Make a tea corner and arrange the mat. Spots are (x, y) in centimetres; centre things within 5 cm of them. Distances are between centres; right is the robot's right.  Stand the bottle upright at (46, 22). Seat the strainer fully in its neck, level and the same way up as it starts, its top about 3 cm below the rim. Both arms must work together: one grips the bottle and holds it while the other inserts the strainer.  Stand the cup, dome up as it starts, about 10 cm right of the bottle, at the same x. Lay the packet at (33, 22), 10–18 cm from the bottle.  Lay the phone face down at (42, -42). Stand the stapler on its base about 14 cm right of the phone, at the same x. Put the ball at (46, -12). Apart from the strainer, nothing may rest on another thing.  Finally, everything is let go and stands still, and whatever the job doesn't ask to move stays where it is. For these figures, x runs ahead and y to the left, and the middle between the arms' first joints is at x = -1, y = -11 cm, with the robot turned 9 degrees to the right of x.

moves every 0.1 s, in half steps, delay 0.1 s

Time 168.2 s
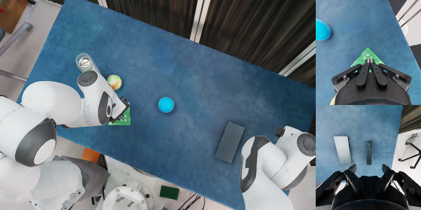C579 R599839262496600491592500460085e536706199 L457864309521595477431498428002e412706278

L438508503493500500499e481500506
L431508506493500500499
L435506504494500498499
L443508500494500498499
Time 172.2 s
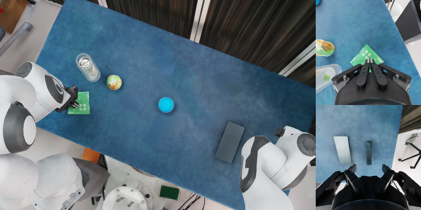C579 R599839262496600491592500460085e536706199 L411864322530594483433508426002e399705276

L492512511
L493514510
L500500500500500500499
hold
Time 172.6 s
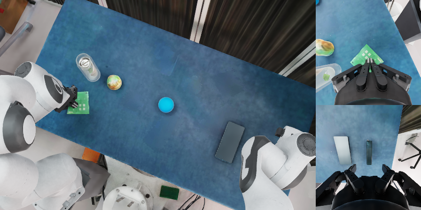C579 R599839262496600491592500460085e536706199 L411864322529594483433508426002e398705276

hold
hold
hold
hold
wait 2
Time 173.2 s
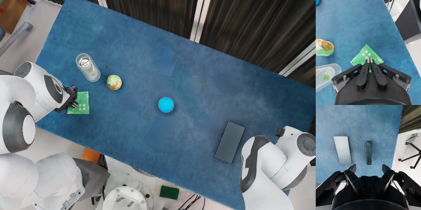C579 R599839262496600491592500460085e536706199 L411864322530594483433508426002e398705276

L500480500500500500540
L500460500500500500540
L500442500500500500540
L501426496500500500540
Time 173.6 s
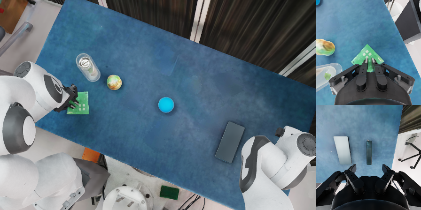C579 R599839262496600491592500460085e536706199 L411862322530594483433508426021e400704273

L501410496499500502540
L502400494499500502540
L502420491498498503540
L500444490499498504539
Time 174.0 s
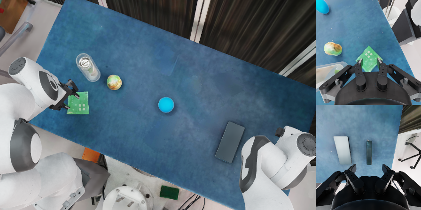C579 R599839262496600491592500460085e536706199 L411851323531594484433510427055e404701263

L500470487498498503530
L501484486496498502521
L504490488494498501513
L506492492
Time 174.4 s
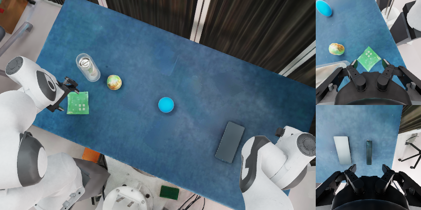C579 R599839262496600491592500460085e536706199 L411848322530594484433509427085e407700257

L504492495
L501492498
L502494501
L502496501
